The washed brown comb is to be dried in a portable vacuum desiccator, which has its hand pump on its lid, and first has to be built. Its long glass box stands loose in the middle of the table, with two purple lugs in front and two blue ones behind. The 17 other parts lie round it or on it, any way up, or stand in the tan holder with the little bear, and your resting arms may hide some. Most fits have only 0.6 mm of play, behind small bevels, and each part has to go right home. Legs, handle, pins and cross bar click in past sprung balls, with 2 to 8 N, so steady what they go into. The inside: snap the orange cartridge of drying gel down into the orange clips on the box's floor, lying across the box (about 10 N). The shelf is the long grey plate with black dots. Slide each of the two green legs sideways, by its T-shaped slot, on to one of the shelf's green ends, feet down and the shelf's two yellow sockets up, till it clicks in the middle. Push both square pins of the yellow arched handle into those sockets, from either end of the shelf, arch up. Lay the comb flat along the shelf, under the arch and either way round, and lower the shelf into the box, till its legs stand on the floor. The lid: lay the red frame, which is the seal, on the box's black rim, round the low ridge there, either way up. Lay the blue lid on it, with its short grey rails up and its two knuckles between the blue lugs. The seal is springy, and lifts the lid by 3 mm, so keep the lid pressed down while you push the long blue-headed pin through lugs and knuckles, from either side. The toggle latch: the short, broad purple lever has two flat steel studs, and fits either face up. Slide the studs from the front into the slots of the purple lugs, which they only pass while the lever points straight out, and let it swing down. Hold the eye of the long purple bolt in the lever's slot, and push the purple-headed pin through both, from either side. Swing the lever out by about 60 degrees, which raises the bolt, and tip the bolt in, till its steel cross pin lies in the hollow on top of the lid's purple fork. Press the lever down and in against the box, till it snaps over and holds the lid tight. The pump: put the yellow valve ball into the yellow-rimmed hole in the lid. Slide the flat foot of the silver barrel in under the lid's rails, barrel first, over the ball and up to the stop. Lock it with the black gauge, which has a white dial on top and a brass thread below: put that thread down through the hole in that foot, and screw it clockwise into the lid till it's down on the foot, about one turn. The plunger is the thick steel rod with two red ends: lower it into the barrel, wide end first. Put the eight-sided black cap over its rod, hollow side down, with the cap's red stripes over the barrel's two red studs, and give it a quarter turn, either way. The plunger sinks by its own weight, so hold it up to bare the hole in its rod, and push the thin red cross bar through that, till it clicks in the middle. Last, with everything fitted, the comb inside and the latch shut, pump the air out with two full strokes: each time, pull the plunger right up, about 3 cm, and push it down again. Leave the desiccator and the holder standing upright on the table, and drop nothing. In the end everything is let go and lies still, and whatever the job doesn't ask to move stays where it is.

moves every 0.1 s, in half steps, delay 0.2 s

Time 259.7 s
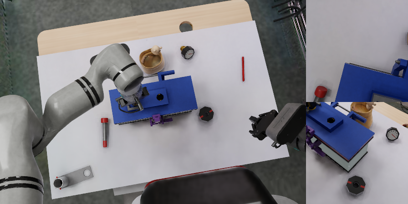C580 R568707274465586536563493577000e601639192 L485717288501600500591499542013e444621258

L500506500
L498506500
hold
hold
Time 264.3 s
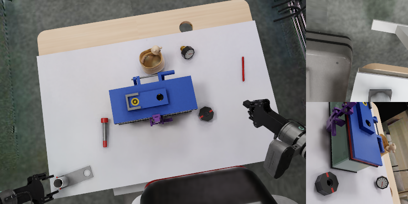C580 R564706287450561562497427569000e628616210 L421734226548586517465500594045e406626183

L514520501500502502500
L510516501
L510514499
L508510499
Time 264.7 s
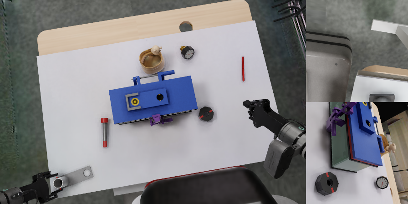C580 R564706287450561562497427569000e628616210 L423738226547587518466500594045e407628184

L508510499
L506510499
L508512499
L508510501
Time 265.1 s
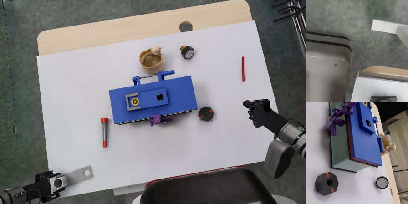C580 R564706287450561562497427569000e628616210 L424740227547587518466500594045e408630185

L506506501500500498460
L504502498500500498460
L504500500500500500469
L504500500500500500469
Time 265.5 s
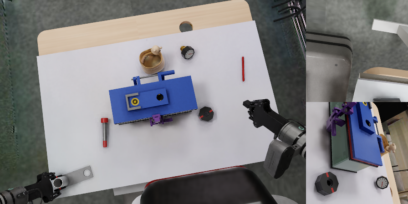C580 R564706287450561562497427569000e628616210 L424741226547587517466500594032e409631185

L502500498498502500469
hold
hold
L500502496
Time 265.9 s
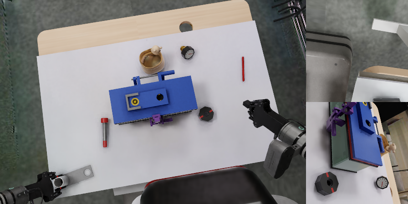C580 R564706287450561562497427569000e628616210 L424741227547587517466500594032e409631185

L500502496
hold
hold
hold
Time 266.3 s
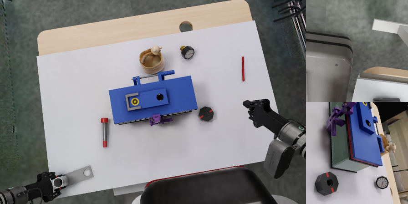C580 R564706287450561562497427569000e628616210 L424741227547587517466500594032e408630185

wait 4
R448494523512482497500 L502468500
R395488544524466496500 L502434500
R368478556528460499500 L490400495
R370482556528458497500 L487380493
R370480556528458497500 L494374503
